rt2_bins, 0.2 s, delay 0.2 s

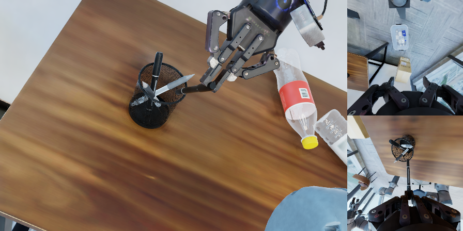R 559 -217 229, -62 44 -65, -36 -90 -26, 12. L 370 468 268, 48 -2 -88, 1 100 -1, 88. Camera 157 22 706, 54 -29 -79, -3 -95 32

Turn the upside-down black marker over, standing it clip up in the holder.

0 139 129 107 128 128 128 255 128 128 128 128 128 128 0
